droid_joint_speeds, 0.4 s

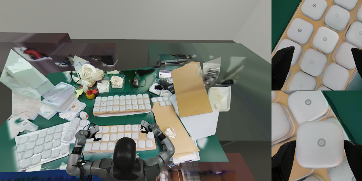R joints -62 -57 43 1 36 43 48, 323 -101 47, 23 55 -80, 92 -40 -2, 64. L joints 19 89 40 -6 -37 31 -75, 223 278 122, 30 -48 -82, -85 -53 1, 81. Camera -48 -43 1029, 65 3 -76, 5 -100 1

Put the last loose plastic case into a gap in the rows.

[0.15, -0.10, -0.03, -0.01, -0.26, -0.48, 0.46, 0.35, 0.00, 0.00, 0.00, 0.00, 0.00, 0.00, 0.00, 0.00]
